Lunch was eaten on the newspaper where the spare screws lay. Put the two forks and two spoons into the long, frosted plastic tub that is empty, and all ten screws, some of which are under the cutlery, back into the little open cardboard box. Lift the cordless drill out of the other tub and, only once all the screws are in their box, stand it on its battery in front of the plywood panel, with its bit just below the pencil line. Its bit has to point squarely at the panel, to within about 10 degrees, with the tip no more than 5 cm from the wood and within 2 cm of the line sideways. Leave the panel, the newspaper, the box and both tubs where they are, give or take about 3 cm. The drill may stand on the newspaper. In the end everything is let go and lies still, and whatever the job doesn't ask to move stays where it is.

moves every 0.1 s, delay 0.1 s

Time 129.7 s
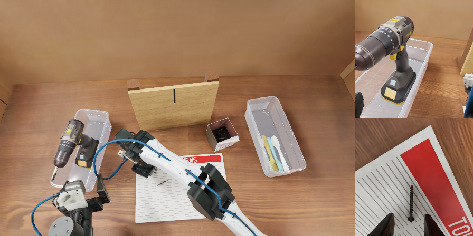C562 R474732316502600499547500588027 L428682298480525595598498521095

R513509494
R511511496
R510516496
R511521496
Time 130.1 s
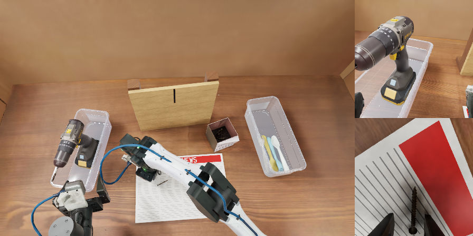C562 R474732316499600501547500588027 L428682298480525595598498521095

R511526496499500497500
R511526496498500497473
R511526496498500496473
R514526497498500494492
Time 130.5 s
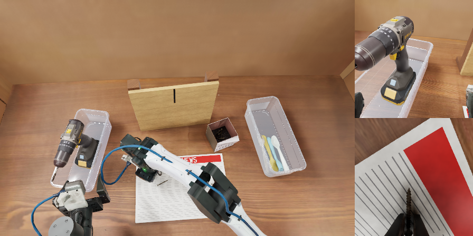C562 R473732316496600501547501588005 L428682298480525595598498521095

R515523497499500494500
R516523496498500493500
R516523495498500493500
R516523495498500494496
R516523495498500494496
R516523495498500493496
R516523495498500493496
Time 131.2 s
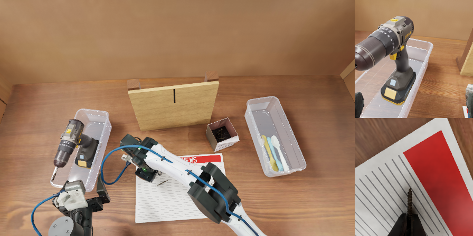C562 R473732316496600501547501588005 L428682298480525595598498521095

R516523495498500493496
R516523495498500493496
R516523495498500493496
R516523495498500493496
R514500503501499498496
R512477510505498502496
R522457525509494506496
R531437541514489510496
R545423556519483511496
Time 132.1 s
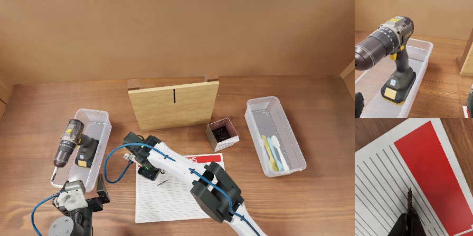C562 R478727321492600504544500590005 L428682298480525595598498521095

R557421560522478509496
R572433555523473503496
R581444549523470499496
R587454539522468494496
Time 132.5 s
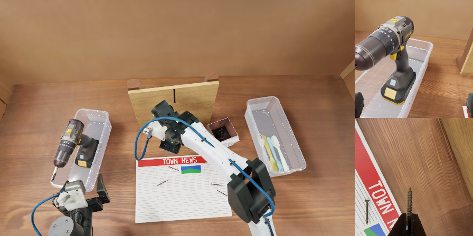C562 R499705343481595524529482594005 L428682298480525595598498521095

R588458533523467491496
R581465523521468488496
R575471516519469486496
R560485508514473486496
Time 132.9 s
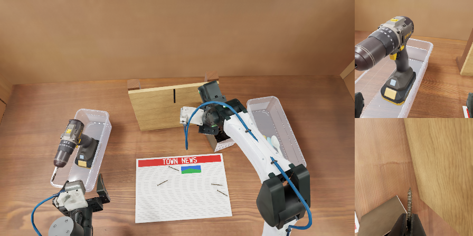C562 R527695355481591538504462593005 L428682298480525595598498521095

R549496503509477487496
R529519498501483490496
R515536496494487493496
R505552493489492495496
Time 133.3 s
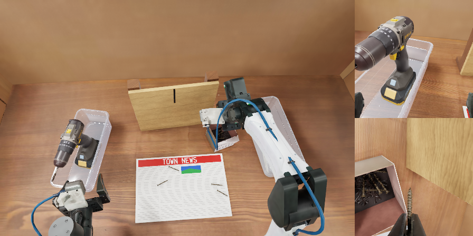C562 R539697357484591539484459590005 L428682298480525595598498521095

R503565491485495496496
R504555492489497497496
R503539494494498499496
R503525496
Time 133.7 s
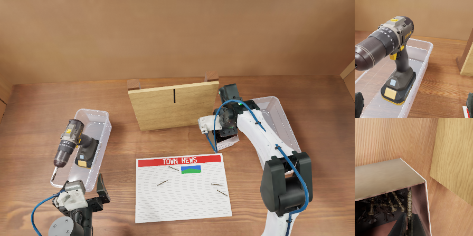C562 R539715357486595527480471594005 L428682298480525595598498521095

R503521496
R504518494
R504514493
R504510493
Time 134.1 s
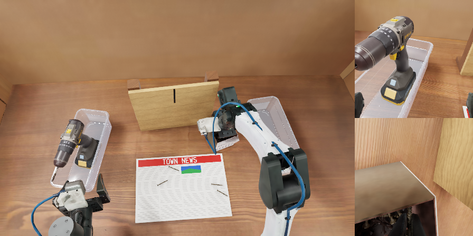C562 R539718357486595527480471594005 L428682298480525595598498521095

R504508494
R504508494
R504508494
R504506495
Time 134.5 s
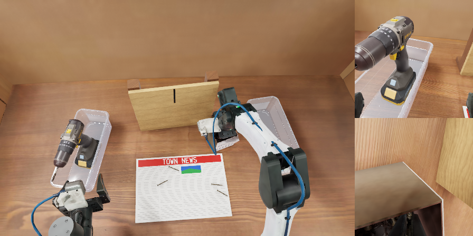C562 R540719356486596526480472594005 L428682298480525595598498521095

R502502497
hold
hold
hold
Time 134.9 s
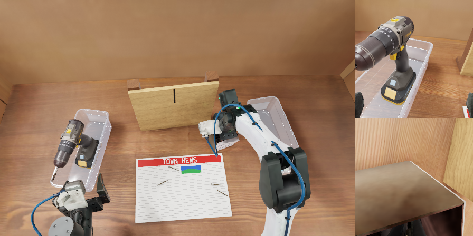C562 R540720356486596525479473594005 L428682298480525595598498521095

hold
hold
hold
R500498501
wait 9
R500498500501500500514
R500498500501500500510
R500475502506500501506
R499452505511500502500
R496437505515500503500
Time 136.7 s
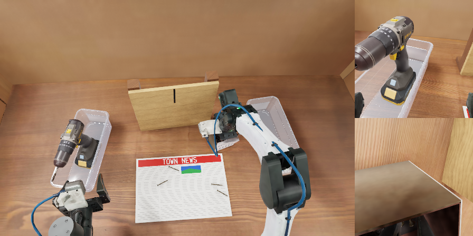C562 R540716356485595529479469593015 L428682298480525595598498521095

R493434503515499503500
R478452493509498503500
R464468486504496502500
R443485475498495502500
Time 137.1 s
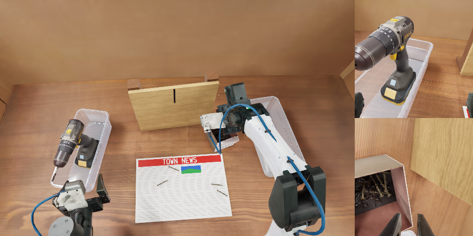C562 R537700355481590539479457588015 L428682298480525595598498521095

R431493469494494501500
R426501461492495499508
R424507458491495498508
R428521450488496495508
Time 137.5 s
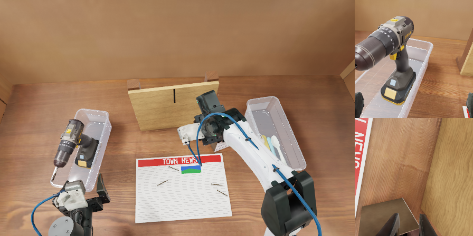C562 R513700340477593528468466588022 L428682298480525595598498521095

R432532445486497492500
R442538443486498488507
R448538443487498487505
R461537451490499487507
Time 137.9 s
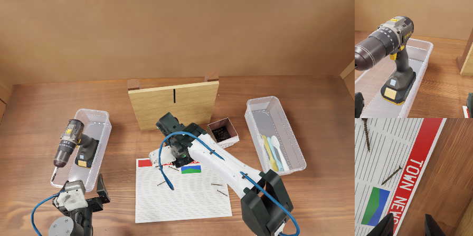C562 R492710319485598509457485589030 L428682298480525595598498521095

R469537457492500487505
R482534471495501488500
R490531482497501489500
R496520493499502492500
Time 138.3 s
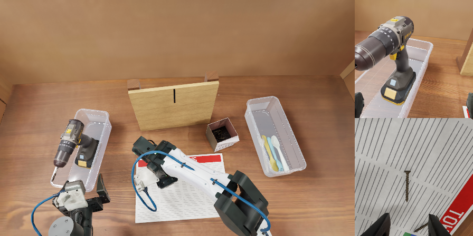C562 R485721306497600499454499589035 L428682298480525595598498521095

R497511499501502495500
R495504502502501497500
R495503502502500498500
R495503502
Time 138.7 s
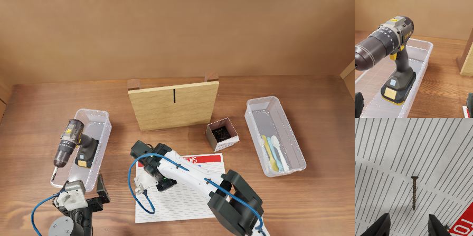C562 R486723306499600499455501589035 L428682298480525595598498521095

R496504501501500497500
R496504500
R498503499
hold
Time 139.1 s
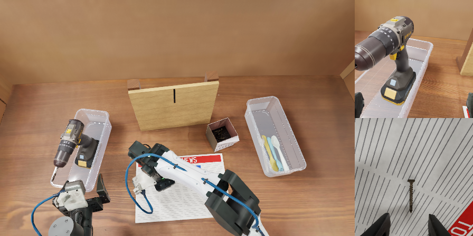C562 R484724306501600499455501589035 L428682298480525595598498521095

hold
hold
hold
hold
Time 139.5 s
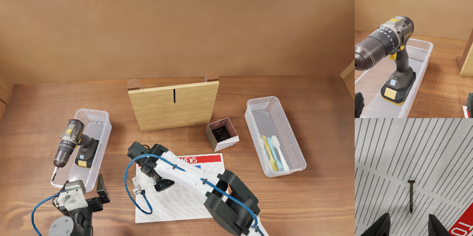C562 R485724306501600499455501589035 L428682298480525595598498521095

hold
R505514497
R510527495
R513531492
R515526491498499497500
R509520496
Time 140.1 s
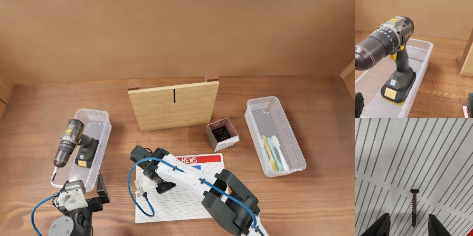C562 R485730305500600500455500589035 L428682298480525595598498521095

R508520496
R509521496
R510522495498500498500
R510522495498500497465
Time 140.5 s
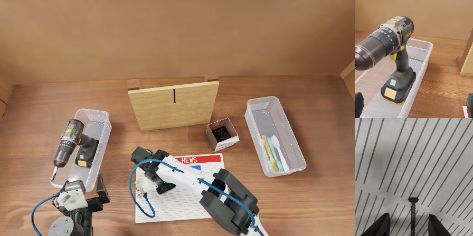C562 R485732305499600501455499589035 L428682298480525595598498521095

R510521495498500497465
R510519496499499497488
R511518495498499497500
R511518495498500497500
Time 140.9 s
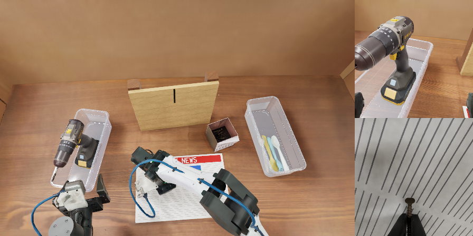C562 R485732305499600500455499589005 L428682298480525595598498521095

R511518495498500497500
R510518495498500497495
R511518495498499497496
R511518495498499497496
R511518495498500497496
R511518495498500497496
R511518495498500497496
R511518495498499497496
R511518495498499497496
R506494503503500503496
R503471511507500508496
R509450527511500512496
R515430541514499515496
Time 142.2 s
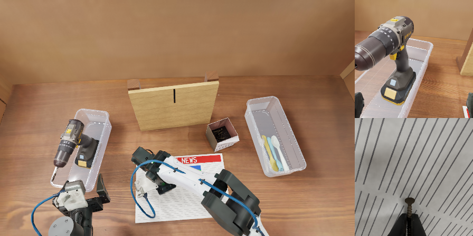C562 R484729306495600504455494589005 L428682298480525595598498521095

R531426557516499516496
R543432564517498513496
R556443565517497509496
R562448563517496506496
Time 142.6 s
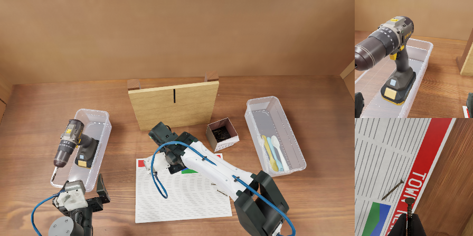C562 R497709327483596520461474588005 L428682298480525595598498521095

R567454559516495504496
R570459555516494502496
R569471547513493500496
R568481541511493498496
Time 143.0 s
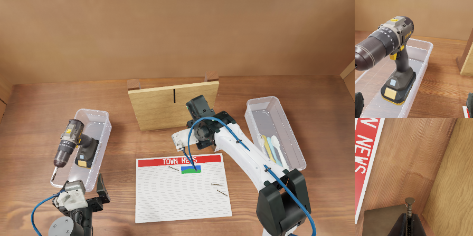C562 R521702346484593532463464586005 L428682298480525595598498521095

R558501531505493497496
R549518524500493497496
R531536513494493497496
R518546505491494498496
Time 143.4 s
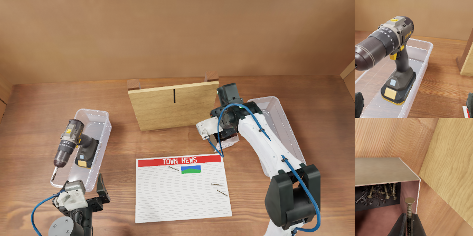C562 R540706355488594531459467585005 L428682298480525595598498521095

R506537503494495500496
R502525504498496502496
R502518503500498502496
R503518500
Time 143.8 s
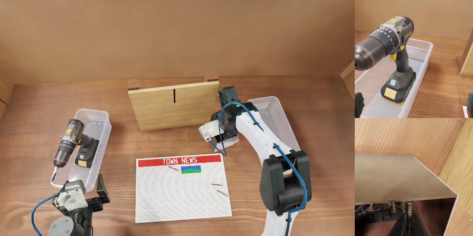C562 R540716357488595527455470584005 L428682298480525595598498521095

R505517496
R505515493497499502496
R505512493497499502496
R505509493497499502496
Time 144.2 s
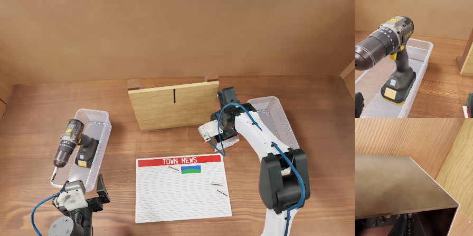C562 R540718358488595528455470584005 L428682298480525595598498521095

R505509493497499502496
R505509494497499502496
R504507495
R502504497
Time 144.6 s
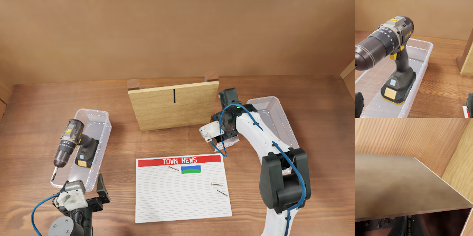C562 R541719356487596526456471585005 L428682298480525595598498521095

R500503498
hold
hold
hold
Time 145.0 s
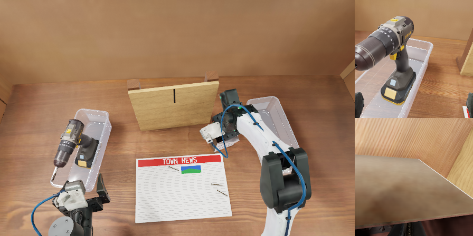C562 R541720356486596525455471585005 L428682298480525595598498521095

hold
R501500500501501499514
R501500500500501499510
R500470503507501501506
R499441507515500502500
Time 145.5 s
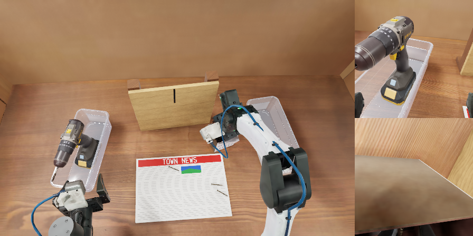C562 R541720356486596525455471584015 L428682298480525595598498521095

R497421506519501504500
R494410504521503505500
R480428494513508508500
R467449486504513510500
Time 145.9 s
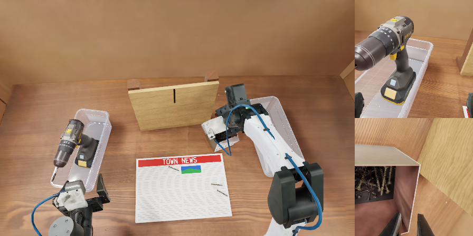C562 R540700357482589541459455579015 L428682298480525595598498521095

R449472478495520513500
R437479475491525515500
R433488470487533514506
R432498466483538513506
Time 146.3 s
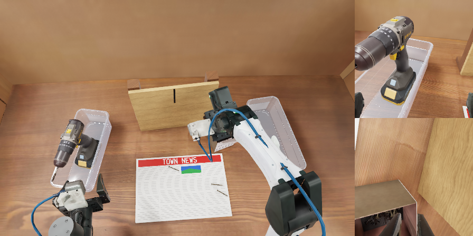C562 R522698346479593532478464591017 L428682298480525595598498521095

R436514461480541508506
R440525458479542504500
R450528459482541499505
R457528462485539495500
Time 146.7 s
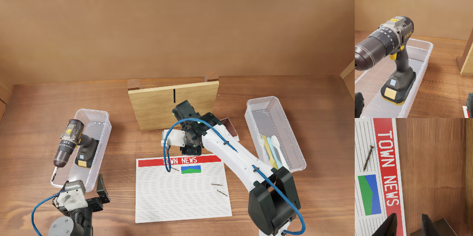C562 R503708329486598512511489599024 L428682298480525595598498521095

R470528472489532493506
R479528481493525492500
R490526491495517493500
R495522497497510493500
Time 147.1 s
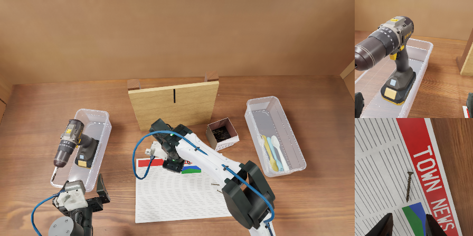C562 R496722319498600499535502594030 L428682298480525595598498521095

R495509502500506496500
R493499505503503498500
R492491506505501500500
R492490506505500501500
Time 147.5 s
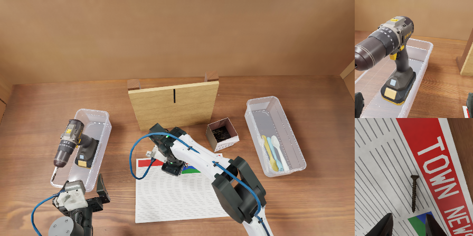C562 R497726318501600495539504592030 L428682298480525595598498521095

R492490505505500500500
R493490504504500500500
R493491505504500501500
R496494503
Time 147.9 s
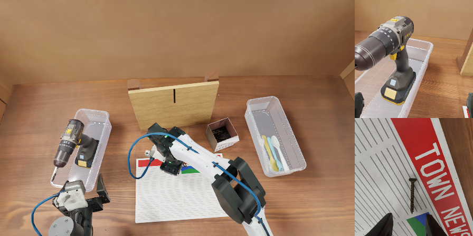C562 R496725319501600498539501592030 L428682298480525595598498521095

R499496501
R498496501
R499497500
R499497501
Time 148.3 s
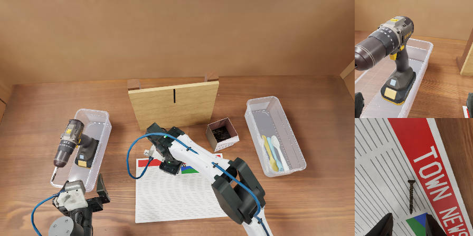C562 R495725319501600499540500592030 L428682298480525595598498521095

R500497500
R500498500
R500498500
R500498500
R500498500
R500498500
R500498500
R500498500
R500498500
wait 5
R506514496
R511527493
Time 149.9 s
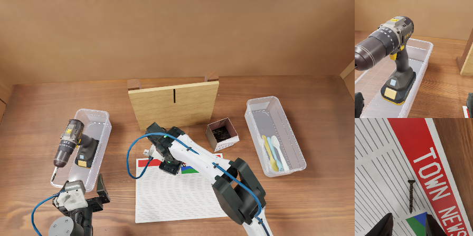C562 R495725319500600500540500592030 L428682298480525595598498521095

R513530490
R512527491497500497500
R508522496498500498500
R507522497498500498500
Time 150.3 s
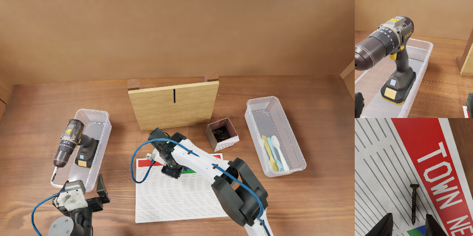C562 R496730318499600501540499592030 L428682298480525595598498521095

R508525495497500497500
R508527494497499497500
R508526494496499496470
R510523493495500495470
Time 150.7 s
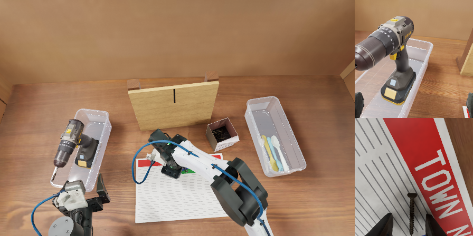C562 R496732319498600503539498592009 L428682298480525595598498521095

R509522493495500495491
R509522493495500495500
R509522493495500496500
R509522493495500496500
R509521493495500496496
R509521493495500495496
R509521493496500495496
R509521493496500496496
R508521493495499496496
R508521492495499496496
R508521493496500496496
R509521493496500495496
R506492503502498501496
R502463513508497507496
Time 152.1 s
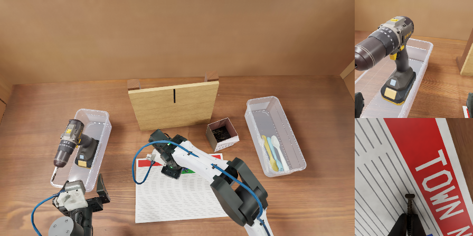C562 R496732318498600503539498592005 L428682298480525595598498521095

R513439530514491510496
R523416548521486514496
R542415559524480511496
R554424561525474505496
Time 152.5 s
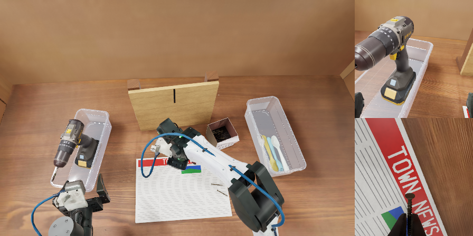C562 R503713331487597518532487594005 L428682298480525595598498521095

R563443556523470498496
R566452553523467494496
R564465545519467491496
R561475540516468490496
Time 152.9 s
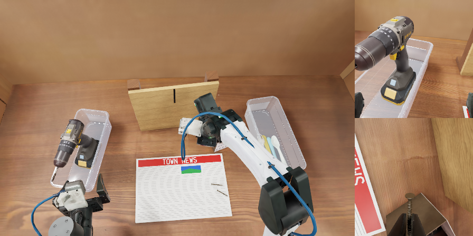C562 R528703348486594531508470595005 L428682298480525595598498521095

R544496529509472491496
R531514522503477493496
R512531512496484495496
R503542505492490497496
